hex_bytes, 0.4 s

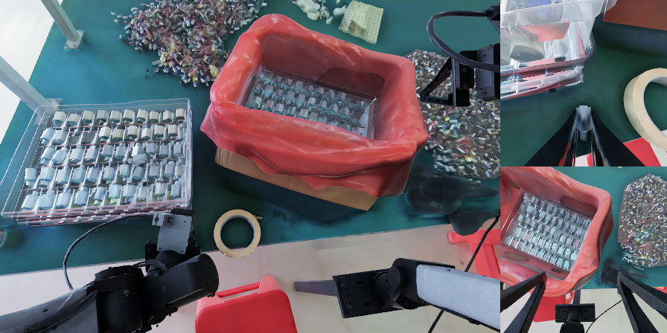R 342 248 266, -5 88 47, 99 0 10, 98. L -110 536 96, 7 73 68, 100 -1 -9, 19. Camera 550, 6 89 45, 100 -6 0

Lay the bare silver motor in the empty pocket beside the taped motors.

800800800800800800000A0B8435E78167E680AEC7
